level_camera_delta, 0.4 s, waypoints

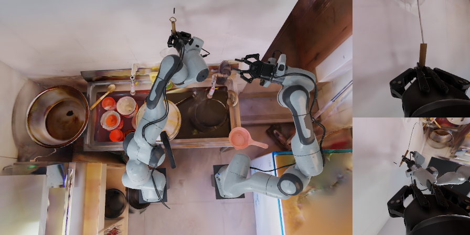R 220 1044 506, -96 4 29, -27 30 -91, 39. L -74 1110 731, -40 32 86, -91 -7 -40, 10. Camera 1794, -5 97 24, 100 6 0

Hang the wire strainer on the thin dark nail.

R500500500500500500501 L508504532503501498490
